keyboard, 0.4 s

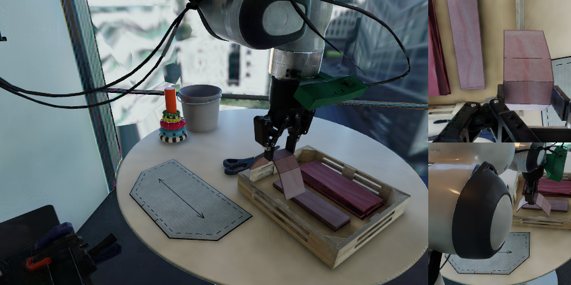R 140 290 491, -2 100 2, -87 -1 -50, 55. Camera 463, 0 47 88, 100 1 0

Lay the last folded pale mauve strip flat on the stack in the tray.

> d43 f9 w15 q2 x17
